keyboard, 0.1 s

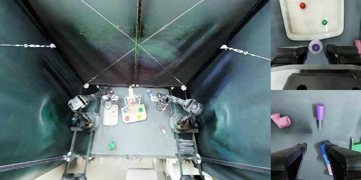R 262 1185 453, 0 100 8, -99 1 -11, 29. L -231 1176 428, -9 98 -19, -99 -8 8, 29. Camera 1240, 2 90 44, 100 -2 0

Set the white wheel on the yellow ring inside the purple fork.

L> a4 r6 s8 i3 e1 j2 x29
